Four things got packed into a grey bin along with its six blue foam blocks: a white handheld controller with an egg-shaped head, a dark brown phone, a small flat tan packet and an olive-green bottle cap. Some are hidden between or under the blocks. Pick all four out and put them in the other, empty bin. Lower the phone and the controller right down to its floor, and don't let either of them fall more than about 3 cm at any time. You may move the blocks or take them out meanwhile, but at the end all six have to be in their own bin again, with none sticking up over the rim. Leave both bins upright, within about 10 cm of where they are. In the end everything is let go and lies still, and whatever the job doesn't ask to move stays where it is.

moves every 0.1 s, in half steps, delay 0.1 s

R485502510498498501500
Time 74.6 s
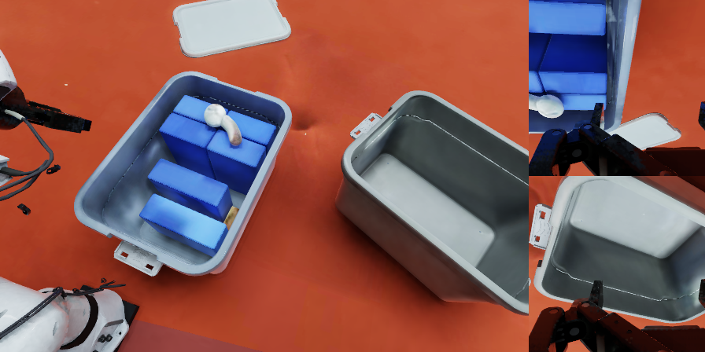C563 R613610273516586549405500531088e549572135 L404612341515587548405498532087e364573195

R469504520498494501500
R434510546494490502500
R416512560493486503500
R394516577491484504500
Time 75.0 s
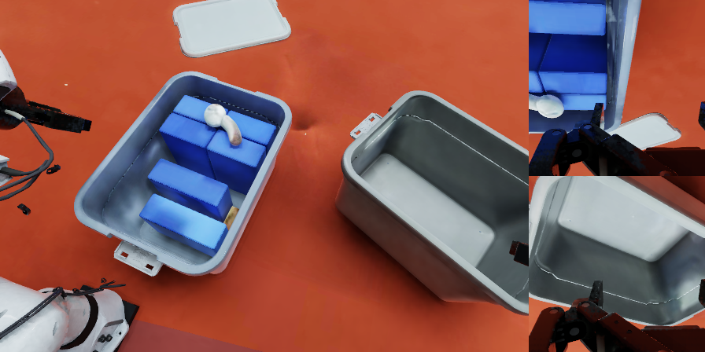C563 R604612278513587547403501525088e552569137 L404612341515587548405498532087e364573195

R389514581493482505500
R384516583493482503500
R384516583491482504500
R386516582491482504500
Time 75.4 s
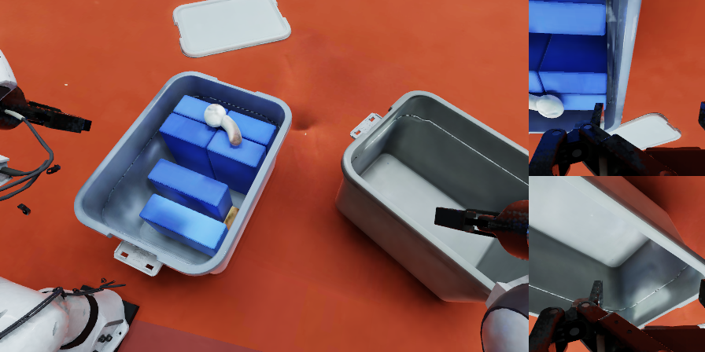C563 R581615294505590543401500512088e560558148 L404612341515587548405498532087e364573195

R384514583491482504500
R385516580490482502476
R383516581490482502476
R386516584490482502479
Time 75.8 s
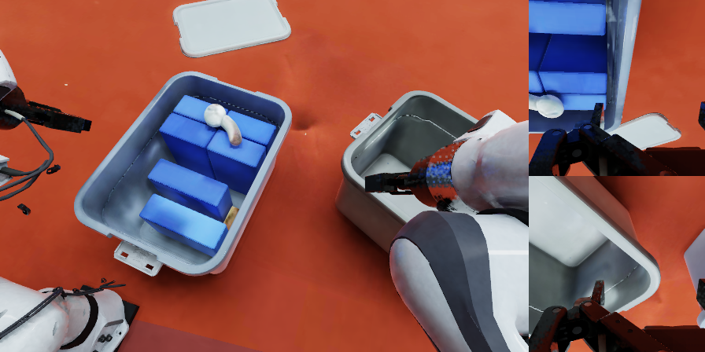C563 R556619311498593536400499497080e564548168 L404612341515587548405498532087e364573195

R386516584490482502489
R386514582489482500500
R386514582489482498500
R386514582490482497500
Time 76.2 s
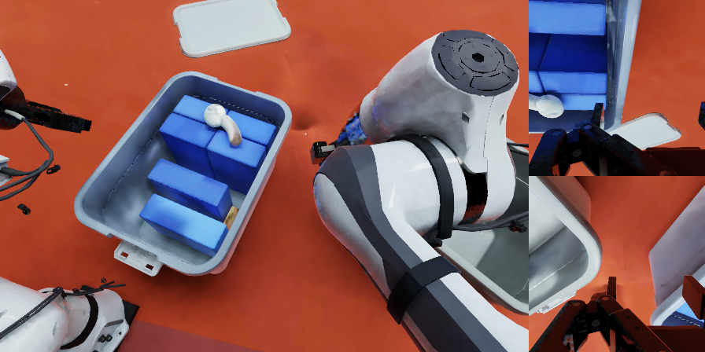C563 R532623327493595529401498483064e564544193 L404612341515587548405498532087e364573195

R386516582491482499500
R386516582489482500500
R386514582489482498500
R386516584490482495500
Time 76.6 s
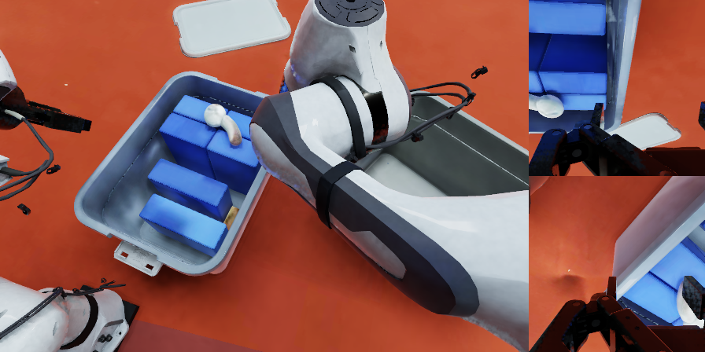C563 R508627343490597521405496469064e563550220 L404612341515587548405498532087e364573195

R386518582490482495500
R397520573490486497500
R410520568492488497500
R443520547495492498500
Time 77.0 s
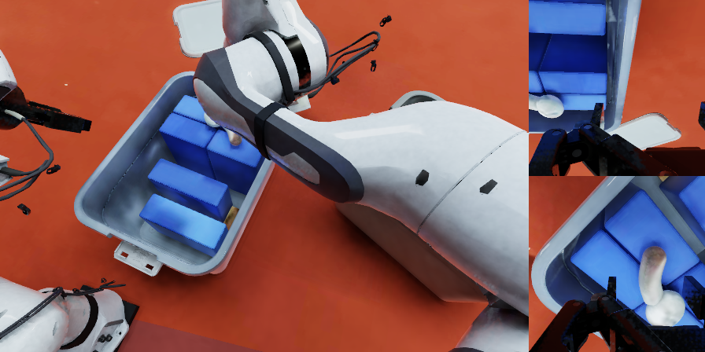C563 R485632359489599513409496458064e555566246 L404612341515587548405498532087e364573195

R462518529497494497500
R490508512
R500500504
hold
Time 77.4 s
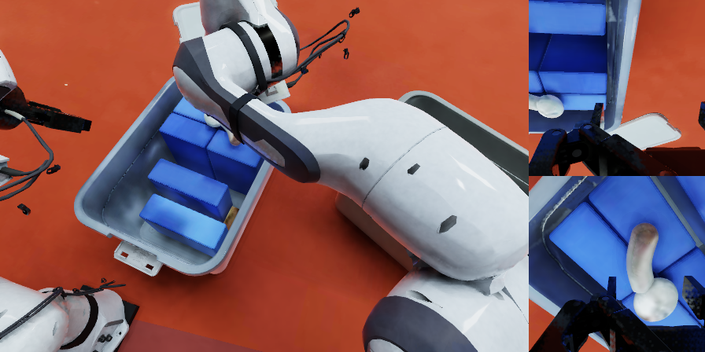C563 R479635364490599511411496455064e548577255 L404612341515587548405498532087e364573195

hold
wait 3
R499516503500498500500
R495532504500496500500
R491562510501494502500
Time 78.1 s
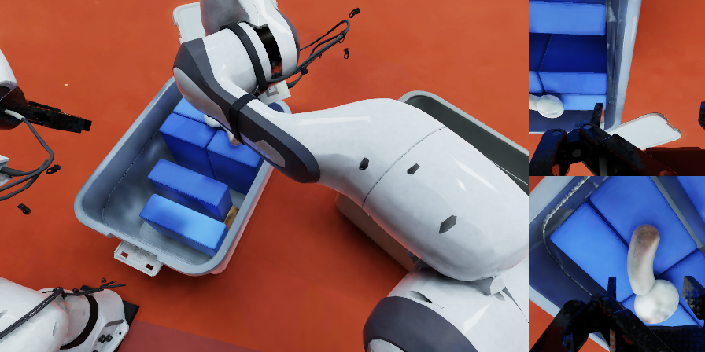C563 R479637364491599511411497454064e548577255 L404612341515587548405498532087e364573195

R490578514
R494572513
R493552509
R493530505
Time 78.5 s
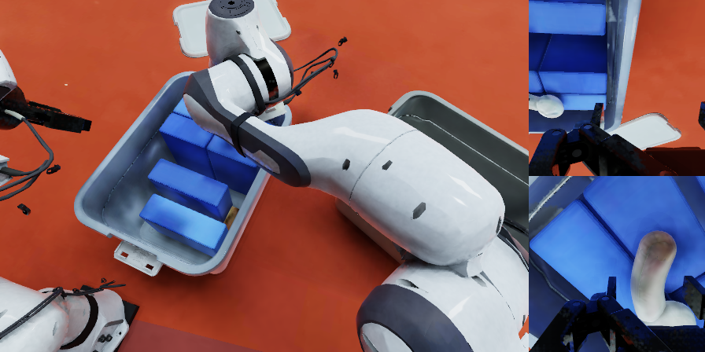C563 R477651366490599510412496452064e548581257 L404612341515587548405498532087e364573195

R495526504
R498516505500498500460
R499504503500498500460
R499496503500500500460
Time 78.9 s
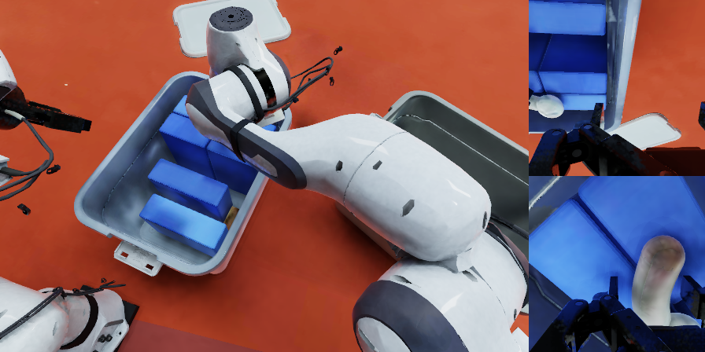C563 R477656367490599510413496451056e548582258 L404612341515587548405498532087e364573195

R498498501500500500460
R498500501500500500460
R498500501500500500463
R498500501500500500463
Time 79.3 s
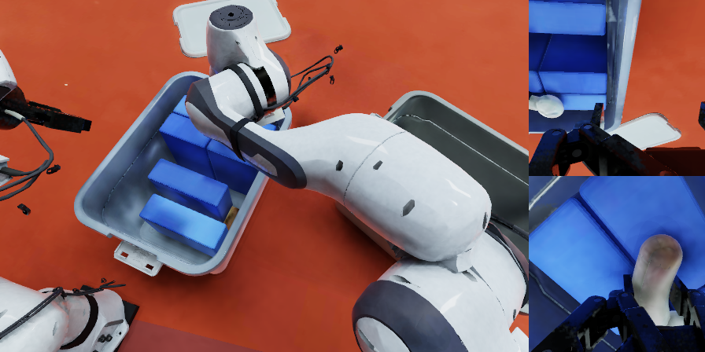C563 R477655367490599510413496451037e548582258 L404612341515587548405498532087e364573195

R498500501500500500463
hold
hold
hold
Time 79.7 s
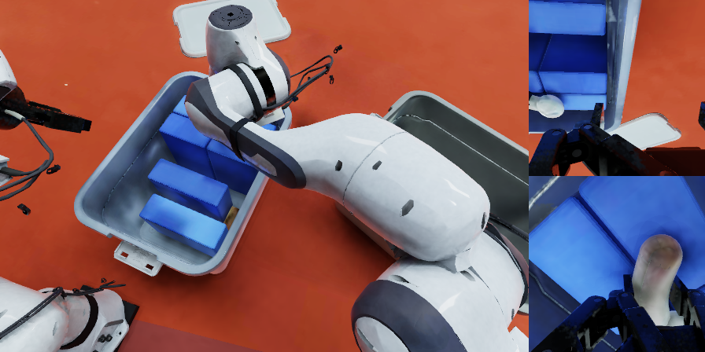C563 R477655367490599510413496451037e548582258 L404612341515587548405498532087e364573195

R501486497 L509504495496510501500
R505470496 L517506487493518503500
R520434490 L538510477485534506500
R533412485500502500490 L549514471480548510500
R571404479498504501490 L562518461475560514500
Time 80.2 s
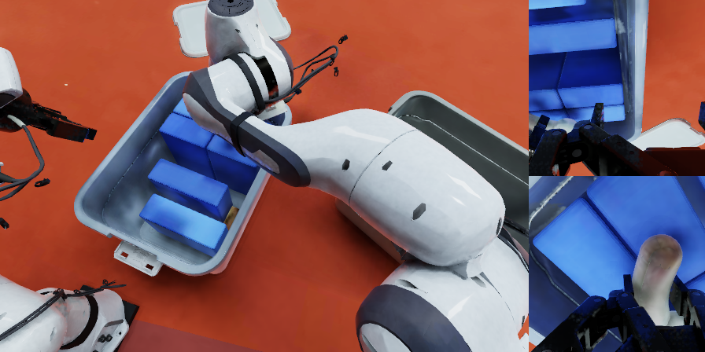C563 R479647366490599511413497451037e549579256 L408614337519590539413497550087e360571199

R598410476498504501490 L563518459476566516500
R625436474499506503490 L566518455477566519500
R631454474501506502490 L565520458481566522500
R636482474501506502490 L565520458485566527500
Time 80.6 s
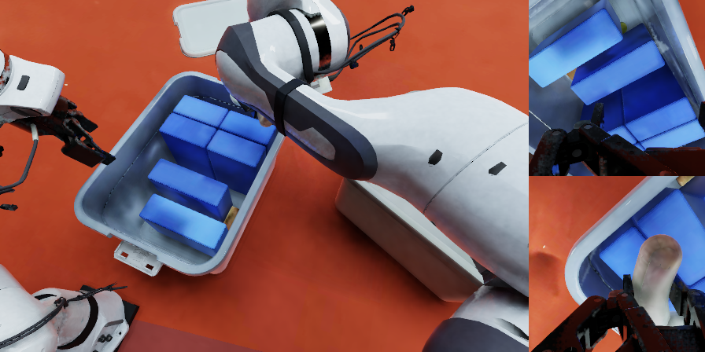C563 R500630362491599511411497455037e559566247 L421619328519597514447498585087e352564214

R638492480501508502490 L563520459487566528500
R640498479501508502490 L562528459492564529500
R638500480501506502490 L560538462495564527500
R636500480501506502490 L555560464500560528500
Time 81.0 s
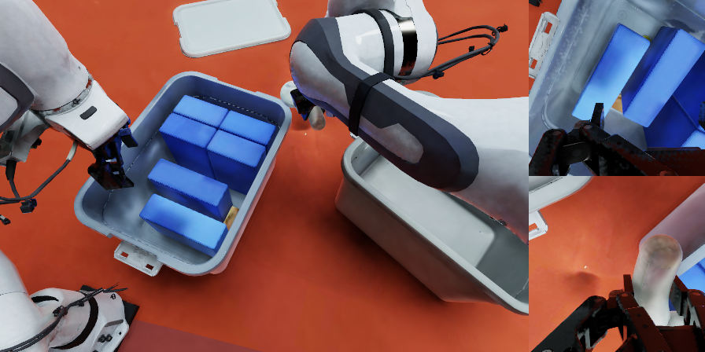C563 R530628358491599511408496461037e568556235 L435625319501600500494500600087e354555229

R638500482501508502490 L549574466503554525500
R638500482500508500490 L541600472505544519500
R638500480500508500490 L534616476506536515500
R638504482501508502490 L518618487504524509500
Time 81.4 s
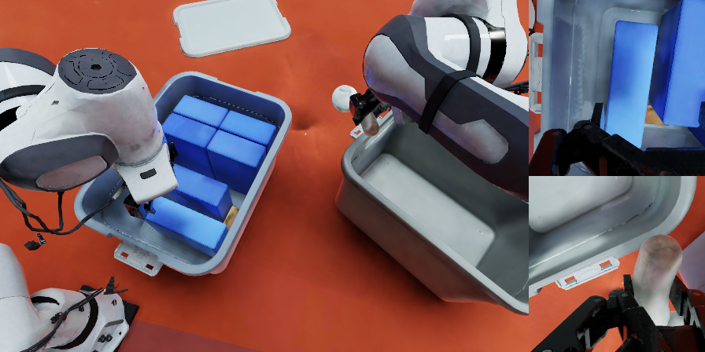C563 R559628355492599511406497466037e573552228 L444642312485599505531500595087e361550238

R638508482503508501490 L512610493502514506500
R635526483503506501490 L502578499
R628542481501506502490 L502556499
R610574486501506502490 L501522502
